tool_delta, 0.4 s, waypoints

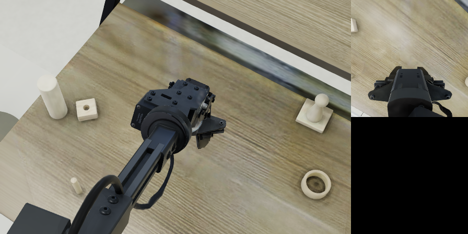R 14 665 299, 2 99 14, 100 -3 9, 28. Camera 748, 0 89 45, 100 0 0

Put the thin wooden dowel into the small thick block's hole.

R467346500506483453499
